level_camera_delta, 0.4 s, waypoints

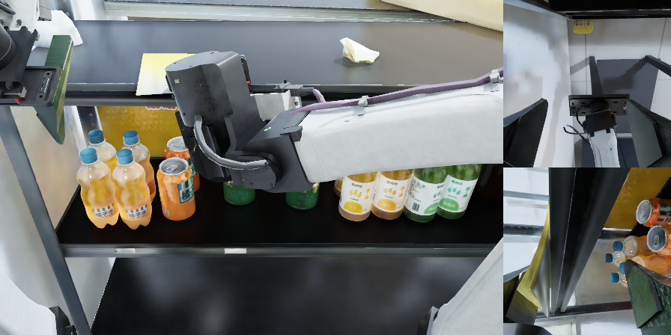R -82 283 546, -9 16 98, 22 97 -13, 84. L -274 258 438, 2 90 44, 100 -1 -3, 87. Camera 566, 0 58 81, 100 0 0

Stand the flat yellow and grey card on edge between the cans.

R498462477511470525499 L500500500
